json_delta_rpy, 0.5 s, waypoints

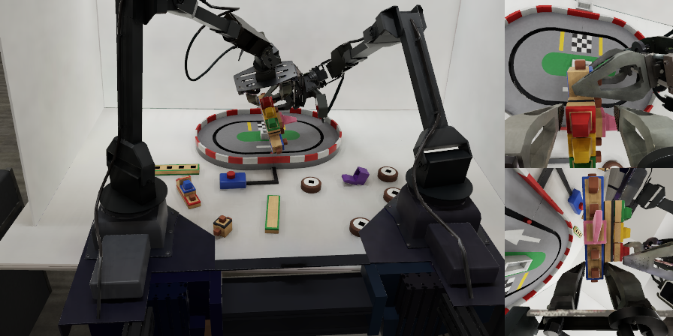R 430 -5 169, -31 90 -31, -50 12 86, 31. L 385 -2 197, 53 -16 -83, 3 -98 21, 55. Camera -723 124 713, 84 -6 -55, -7 -100 0

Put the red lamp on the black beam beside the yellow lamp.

{"right": {"position": {"x": 3.0, "y": -3.9, "z": 0.3}, "rotation": {"roll": 0.1, "pitch": 0.1, "yaw": -0.6}, "grip": 0.00}, "left": {"position": {"x": -23.4, "y": 9.0, "z": 31.7}, "rotation": {"roll": 0.4, "pitch": 0.5, "yaw": 0.2}, "grip": 0.82}}
